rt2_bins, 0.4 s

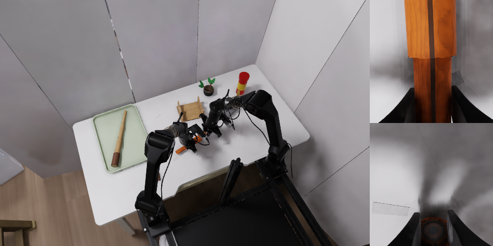R 298 -105 21, -4 20 -98, -97 -24 -1, 21. L 272 14 20, 4 -23 -97, -98 -22 1, 27. Camera -333 279 1292, 49 -20 -85, -38 -92 -1

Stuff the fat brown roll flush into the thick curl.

0 128 130 128 128 128 128 203 128 128 128 128 128 128 215
